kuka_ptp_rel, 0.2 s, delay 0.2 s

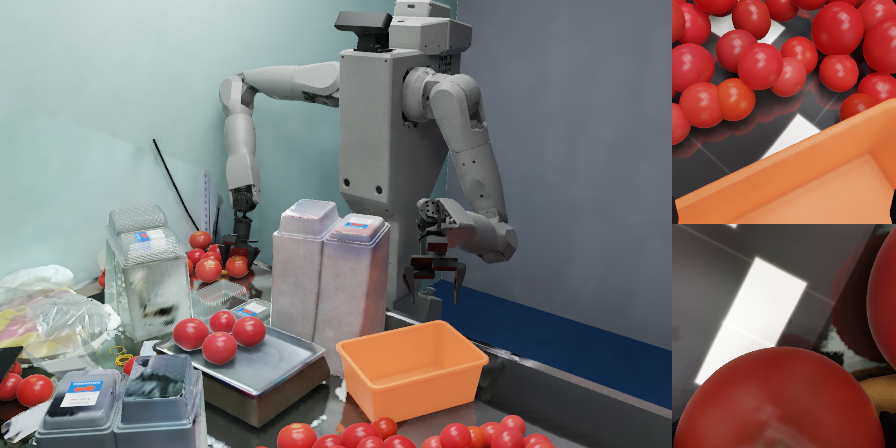R joints -36 -86 93 118 -75 -22 -21, 306 -382 36, 32 10 -94, 42 -91 5, 79. L joints -9 19 15 -122 60 54 -59, 501 478 262, 62 46 -64, 60 -80 0, 89. Torso joints -179. Base. Head 0 54. Camera 1647 1144 913, -72 -60 -34, -64 77 0

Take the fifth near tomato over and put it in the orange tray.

R: PTP_REL {A1 0.03, A2 0.06, A3 0.02, A4 -0.02, A5 0.00, A6 0.05, A7 -0.04}
R: GRIP(46.8)
